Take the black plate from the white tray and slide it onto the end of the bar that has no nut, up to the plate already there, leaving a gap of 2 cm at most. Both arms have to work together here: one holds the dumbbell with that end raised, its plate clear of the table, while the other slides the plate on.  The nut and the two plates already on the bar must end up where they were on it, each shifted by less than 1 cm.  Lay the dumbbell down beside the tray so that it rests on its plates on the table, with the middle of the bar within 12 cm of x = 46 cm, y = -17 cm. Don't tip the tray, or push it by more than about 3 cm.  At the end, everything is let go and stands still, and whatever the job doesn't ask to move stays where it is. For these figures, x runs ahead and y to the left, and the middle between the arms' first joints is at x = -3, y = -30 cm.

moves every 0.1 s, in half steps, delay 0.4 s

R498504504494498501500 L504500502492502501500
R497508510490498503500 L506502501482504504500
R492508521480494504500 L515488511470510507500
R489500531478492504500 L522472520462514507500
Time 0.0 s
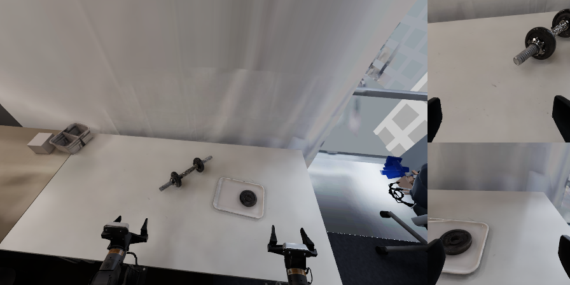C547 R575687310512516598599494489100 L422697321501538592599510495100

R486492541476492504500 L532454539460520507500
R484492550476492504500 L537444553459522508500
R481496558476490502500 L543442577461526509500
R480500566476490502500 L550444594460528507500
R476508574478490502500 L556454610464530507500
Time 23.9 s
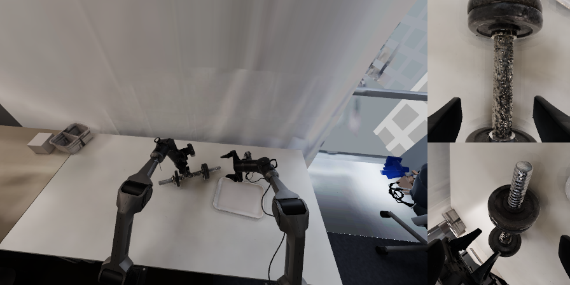C547 R519703393427557539528576441100 L469713394534594508534496406064

L516486497
L508494497
hold
hold
hold
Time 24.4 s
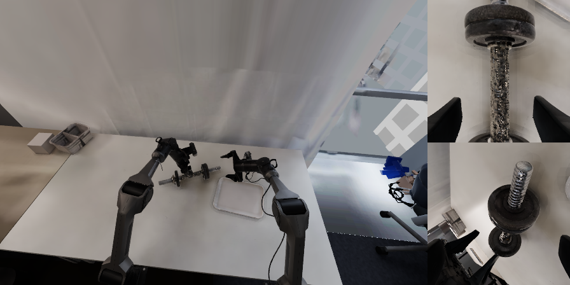C547 R519703393427557539528576441100 L472710394535593510532498405064

hold
hold
hold
hold
hold
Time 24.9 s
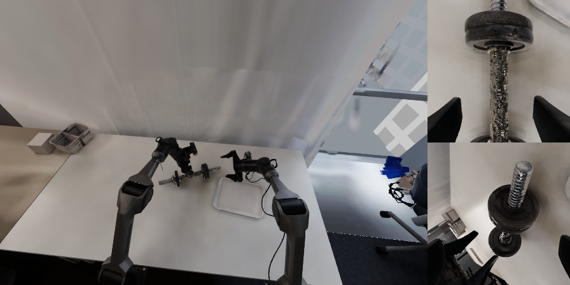C547 R519703393427557539528576441100 L473709394536593510532498405064

hold
hold
hold
hold
hold
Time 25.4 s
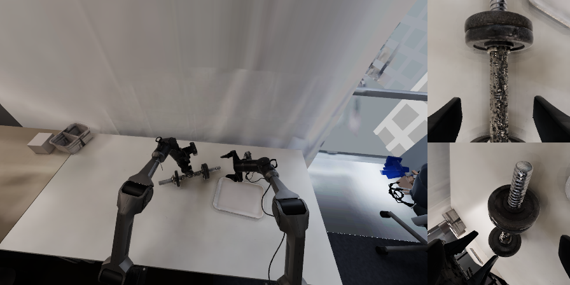C547 R519703393427557539528576441100 L473709394536593510532498405064

hold
hold
hold
hold
hold
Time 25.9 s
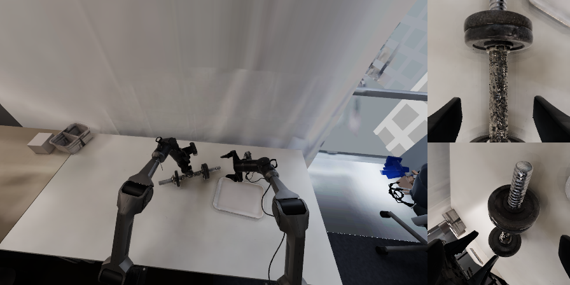C547 R519703393427557539528576441100 L473709394536593510532498405064

done
